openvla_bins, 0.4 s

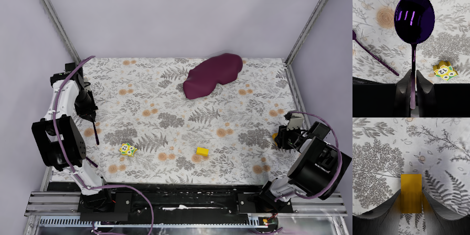R 455 92 1033, -16 -29 94, 98 -15 12, 26. L -348 4 967, -5 37 93, 94 -30 17, 5. Camera 969, -1 -51 -86

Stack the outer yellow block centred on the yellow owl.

84 111 93 129 118 111 0 128 128 128 128 128 128 0
